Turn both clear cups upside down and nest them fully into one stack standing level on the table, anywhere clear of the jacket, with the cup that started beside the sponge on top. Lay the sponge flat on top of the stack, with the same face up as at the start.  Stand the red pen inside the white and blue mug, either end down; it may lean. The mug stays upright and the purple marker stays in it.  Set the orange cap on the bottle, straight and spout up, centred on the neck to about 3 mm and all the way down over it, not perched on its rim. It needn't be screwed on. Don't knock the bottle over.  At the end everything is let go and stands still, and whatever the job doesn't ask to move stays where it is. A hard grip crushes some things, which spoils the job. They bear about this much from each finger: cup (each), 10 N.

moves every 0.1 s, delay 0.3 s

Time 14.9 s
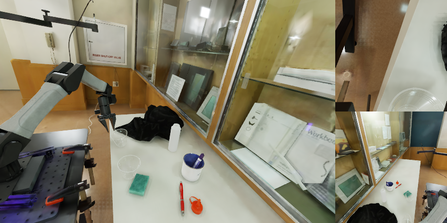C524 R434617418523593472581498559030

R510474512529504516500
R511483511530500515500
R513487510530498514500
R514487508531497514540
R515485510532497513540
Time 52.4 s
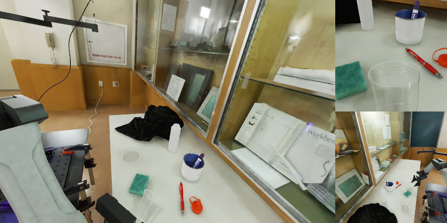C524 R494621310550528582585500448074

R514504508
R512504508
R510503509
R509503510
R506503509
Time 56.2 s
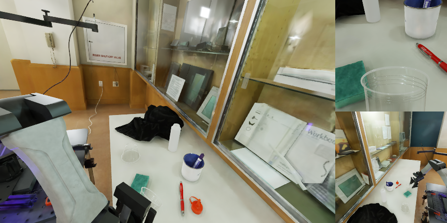C524 R495624319542539582588506453064

R490467507475490507500
R487471510475489507500
R486471512475488506500
R488469512475487505500
R491467511475487503500
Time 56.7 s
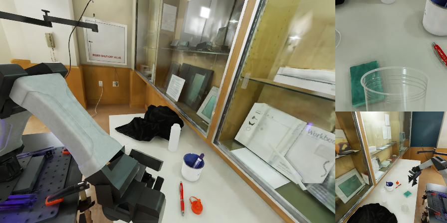C524 R494612325523567570594504465064

R493467511476487500500
R492468512476486499500
R490469514477486498500
R491470515477485497500
R492469516478485496500
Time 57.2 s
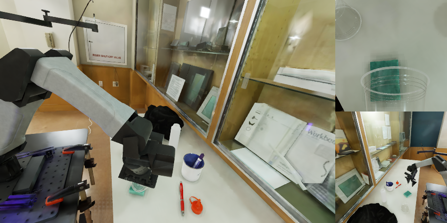C524 R491607333506584554598505482064

R493469516478485495500
R495469517479484493500
R496469518480484492500
R497470520481484490500
R499472521482484488500
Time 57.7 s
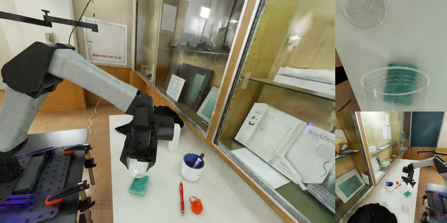C524 R486602343494596529600505506064

R497474521483483487500
R496475521483483488500
R494478521483483488500
R494480521483483488500
R494482522484483487500
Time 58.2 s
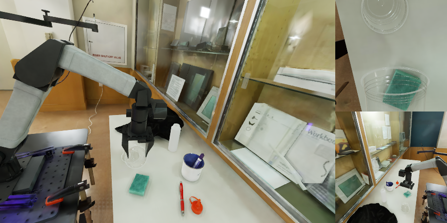C524 R483598355496600506595502530064

R496482524486483486500
R498483527488482484500
R499484529490482482500
R498486530491482481500
R498487531492481481500
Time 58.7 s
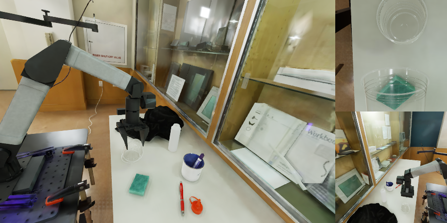C524 R479597366505599486585503553064

R499487531492482481500
R500486529494483482500
R503484522496487485500
R502485517498490487500
R502486514498492489500
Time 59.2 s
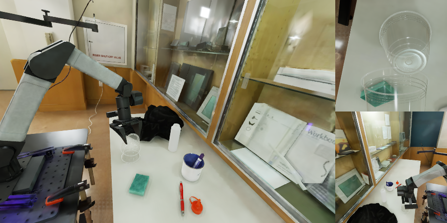C524 R474599378522595476569502572064

R500488513498492490500
R498489513499493491500
R498491511500494492500
R498492508500495494500
R498492507501496495500
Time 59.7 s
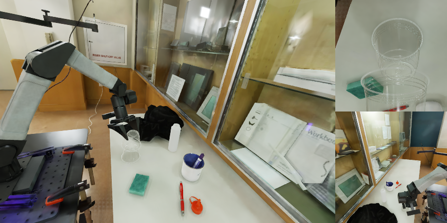C524 R473599384534591474559502581064

R497493507501497496500
R496494506501497496500
R498493504501498497500
R499493502501499497500
R501493501502500497500
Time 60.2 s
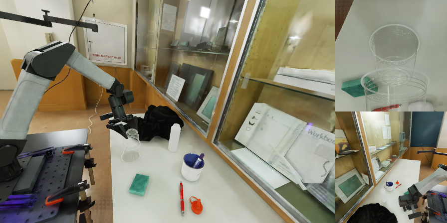C524 R471599387537589474554502584064

R501493501502500497500
R501493501502500497500
R501493501502500497500
R500493501502500497500
R501492502502500497500
R501492502
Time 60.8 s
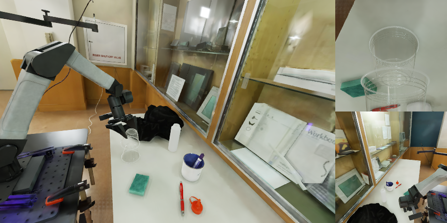C524 R471599387538589474553502585064

R501495502
R500498501
hold
hold
hold
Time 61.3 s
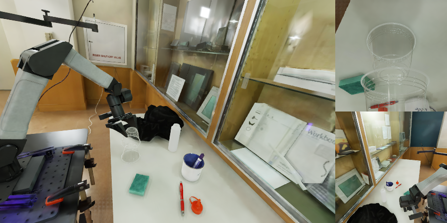C524 R471597388541588476552500585064

hold
R502503501500501498500
R504505502501501496500
R504514501500501495500
R503523500499501494500
R500531498497501495500
R499537498496501495500
R499532498496500497500
R499532497497500499500
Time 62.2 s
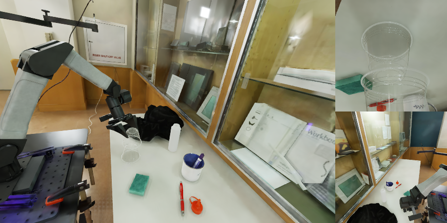C524 R472599388545586476553496585064

R500528498
R501526499498500500500
R500528498497500501500
R499527497496500502500
R498525497496500502500
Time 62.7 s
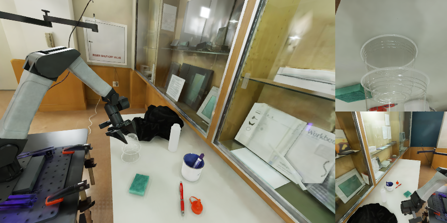C524 R471607388549584475552495585064

R498522496497500502500
R499520496497500502500
R500521495497501502500
R500521495496501503500
R500520494496501503500
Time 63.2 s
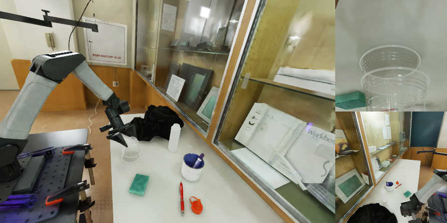C524 R471612388549583474552496585064

R500517495497501502500
R501513496497501502510
R501512497498501502510
R501512496497501502507
R501512496498501502500
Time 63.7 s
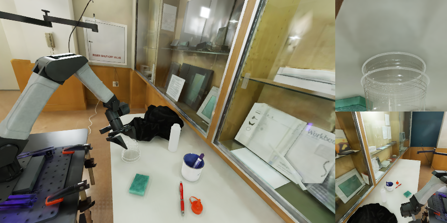C524 R471615388548584473552498585065

R501512496498501502500
R500510497
R501506499
R502501501
R502499501
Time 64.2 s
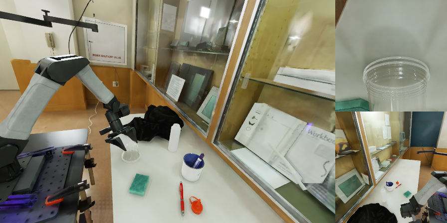C524 R471617387547584471552500585074

hold
hold
hold
hold
hold
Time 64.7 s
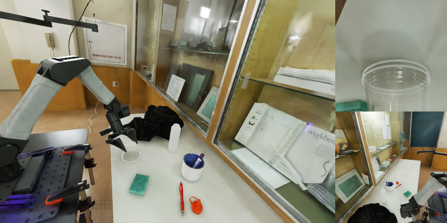C524 R471618387547584471553500585074

R500497499499500501500
R500493498
R501485499
R501477499498500502500
R501471500500501502500
R501467501503502501500
R501471496509505503500
R502477491513509504500
R504486483517513507500
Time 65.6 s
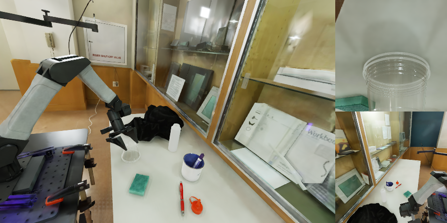C524 R472615387545584469553502584074

R504493477518515508500
R502497474518516509500
R500499473518516510500
R500500476519516509500
R500499477520515509500
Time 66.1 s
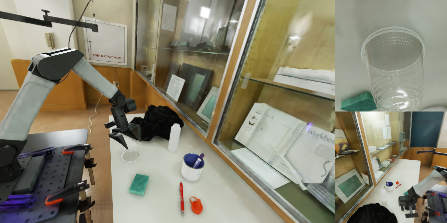C524 R475610381537590477566492575074

R501498478520515509500
R501498479520515508500
R502497480520515508500
R501498480520515508500
R501497479520515508500
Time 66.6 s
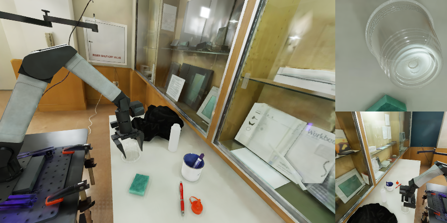C524 R478611368522597489583487554074

R501497479520515508500
R500496479519515508500
R500495480519515508500
R501494481519515508500
R502493481519515508500
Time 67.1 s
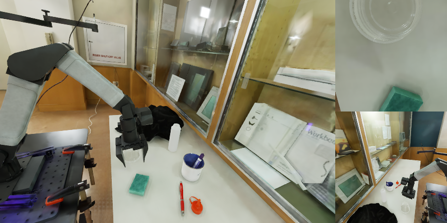C524 R481613356512599507595487530074

R504493481519516508500
R503496482518515508500
R498500490514510508500
R495503493511507508500
R494503495510506508500
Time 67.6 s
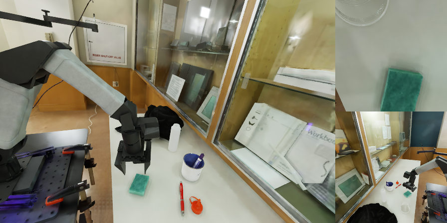C524 R485612344509596526599490503074

R497502495509506507500
R498500494508505505500
R498500495506504504500
R497500498504503504500
R498501499503502503500
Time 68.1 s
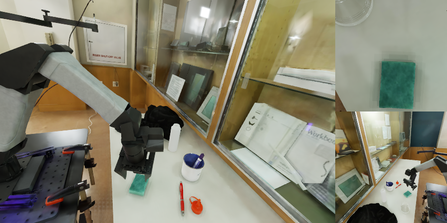C524 R486613338508592537599496489074

R499501497502502503500
R499501495502502502500
R499500495501502502500
R498500499
R497500502
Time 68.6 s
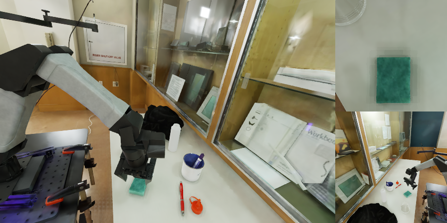C524 R487613335508591540599498485074

R497500502
R497501502
R497501502
R497501502
R498500502
R498500502
hold
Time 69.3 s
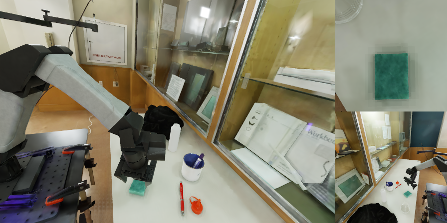C524 R487613334508591540599498484074

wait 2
R503503505
R507506509500501498500
R509514517
R511520525501502497500
R510525530
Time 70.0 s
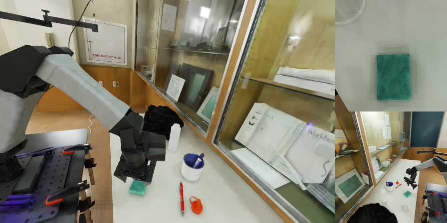C524 R487613335507591540599500483074

R507527528500501498500
R504521519
R502519512500500499500
R502518507
R501515505
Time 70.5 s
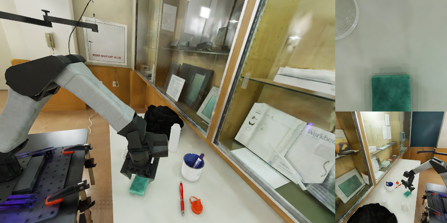C524 R489621345507591541599499483074

R498517505
R498516504
R498515503
R498514503
R497514503499499500500
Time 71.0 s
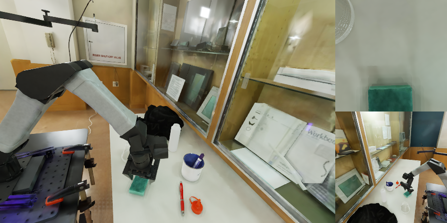C524 R490625347508591541599499483074

R497514503
R498512502
R497510502
R496509501499499500500
R497507501
